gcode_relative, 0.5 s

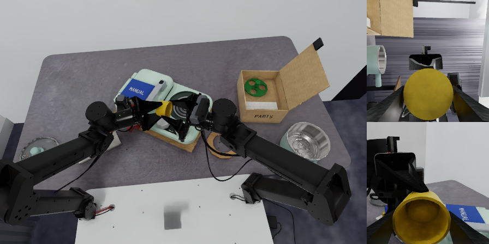R 234 -23 285, 43 90 -5, 90 -43 0, 57. L 240 2 282, 15 -98 10, 1 10 99, 53. Camera -146 -44 865, 50 -3 -87, -9 -100 -1

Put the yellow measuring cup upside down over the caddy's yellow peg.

T1 G91 G1 X0.3 Y-0.6 Z-0.9 A0.1 B0.2 C0.0 S75.8
T2 G91 G1 X-1.0 Y0.0 Z-0.9 A0.2 B1.1 C-0.4 S39.9
